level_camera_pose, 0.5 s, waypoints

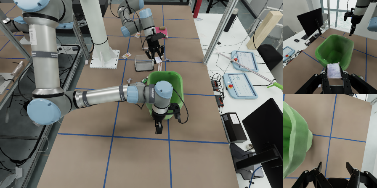R 77 792 320, -5 99 -14, 7 -13 -99, 88. L 108 693 749, 29 77 -56, -90 1 -44, 43. Camera 1021, -1 82 57, 100 1 0
R519698330495599486507487401088 L527673437529577444410501456043

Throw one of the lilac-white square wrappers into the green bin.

L531663414534565432410500456030
